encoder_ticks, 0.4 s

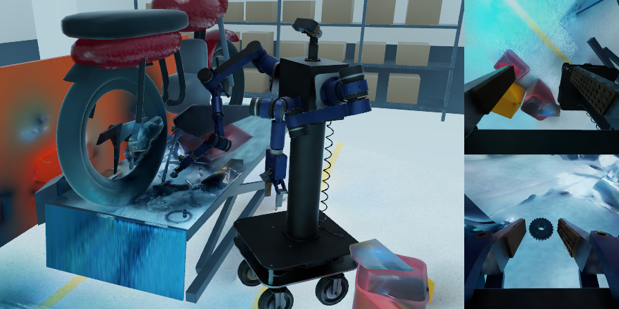R joints -39 75 -73 -157 -86 -47, 508 -384 27, 48 -56 -68, -71 -70 7, 47. L joints 7 140 114 -110 99 48, 348 470 229, 4 -1 -100, 1 -100 1, 75. Camera 939 1675 891, -32 -88 -34, -94 34 0
1608,2901,1223,264,1068,1516,47,2133,3642,3346,800,3174,2595,75

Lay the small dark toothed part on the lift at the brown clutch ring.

1608,2900,1224,263,1070,1515,0,2133,3642,3346,800,3174,2595,75
